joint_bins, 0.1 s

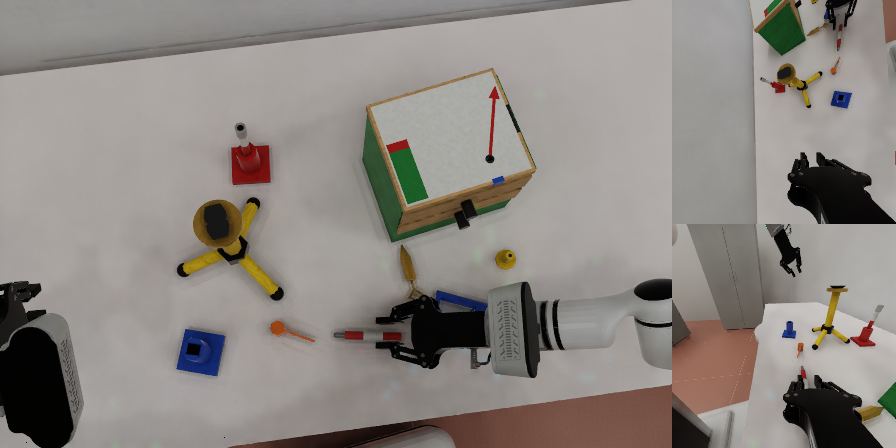R joints 20 91 22 55 -9 44 -144, 250 -73 40, 22 84 -50, 97 -25 0, 25. L joints -23 -40 132 130 -48 -47 25, 344 295 233, 52 -8 -85, -84 12 -53, 22. Camera 171 13 935, 25 -6 -97, -23 -97 0

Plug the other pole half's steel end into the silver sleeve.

129 132 128 122 128 129 127 106 128 128 128 128 128 128 128 91
